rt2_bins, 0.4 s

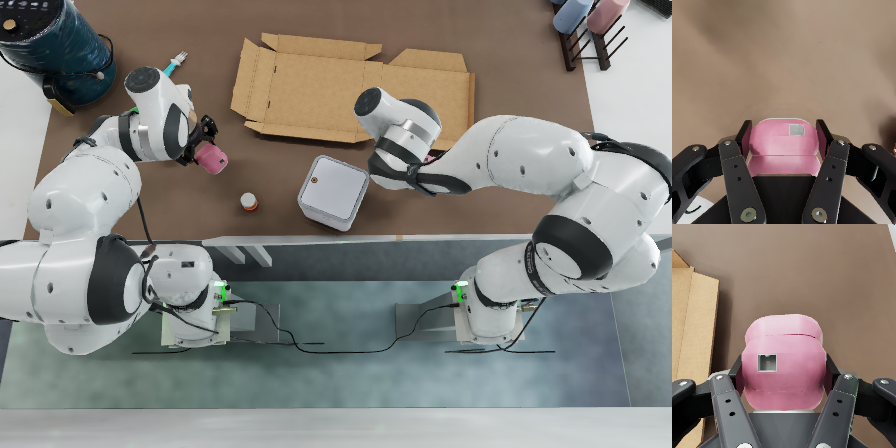R 304 -224 63, -6 -50 -86, -99 11 0, 65. L 352 371 69, 2 -5 -100, 76 -65 4, 64. Camera -156 16 1131, 27 0 -96, -1 -100 0

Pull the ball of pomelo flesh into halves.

0 128 128 128 128 128 128 182 128 128 121 128 128 128 186
